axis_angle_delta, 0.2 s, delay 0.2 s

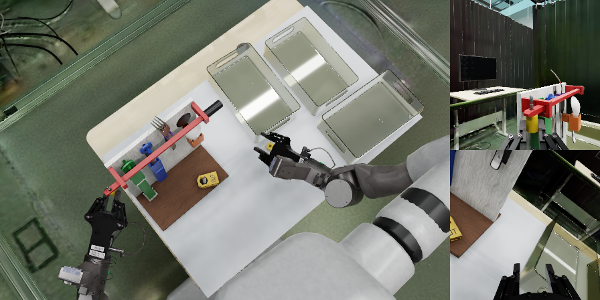R 330 -280 110, 91 16 -39, 35 -81 48, 35. L 415 95 281, 55 -76 35, -81 -58 1, 15. Camera 109 34 1206, 23 -20 -95, -64 -77 0

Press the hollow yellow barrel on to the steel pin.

right position: -2.1 -2.7 -4.0; rotation: 0.69 0.62 -0.37 16.9; gripper: 3.6
left gripper: 0.0
